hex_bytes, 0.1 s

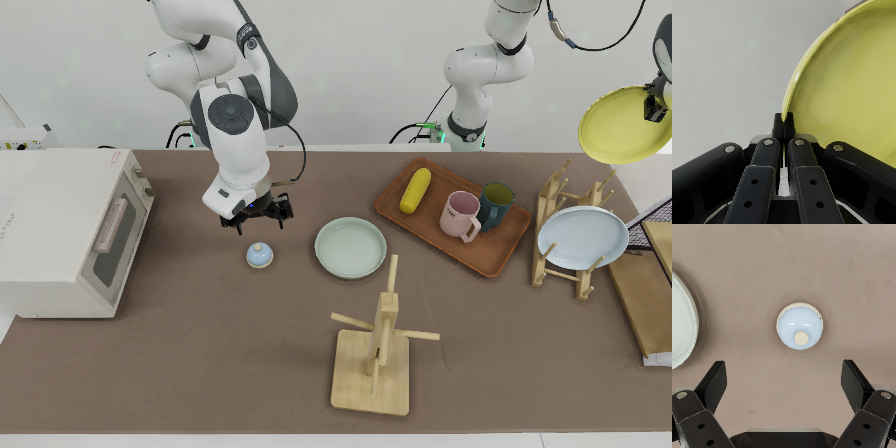R -152 732 523, 1 100 8, -99 2 -17, 87. L 660 486 715, 30 55 78, -20 84 -51, 4. Camera 881, 2 81 59, 100 -2 0

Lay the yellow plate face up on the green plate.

8027FF7F780080080000B800800800800800800FFF
